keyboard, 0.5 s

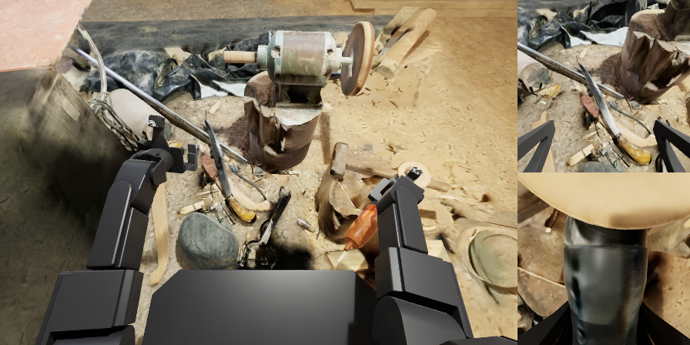R 390 661 274, 23 95 21, 69 0 -72, 52. L -214 513 376, 16 56 82, 99 -6 -15, 100. Base. Camera 936, 0 87 50, 100 -1 0

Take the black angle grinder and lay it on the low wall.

R> a30 r79 w5 i7 q6 j5 x41 L> d53 r55 s36 i3 e21 l24 x1
